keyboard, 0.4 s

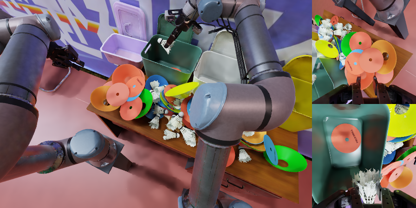R 70 530 640, -48 88 -5, -38 -25 -89, 38. L -349 516 473, 60 80 5, -79 60 -11, 30. Camera 804, 1 88 47, 100 -1 0

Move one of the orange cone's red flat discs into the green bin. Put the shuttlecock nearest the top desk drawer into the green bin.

R> a21 f102 w9 x38 L> a13 f90 s32 q3 l1
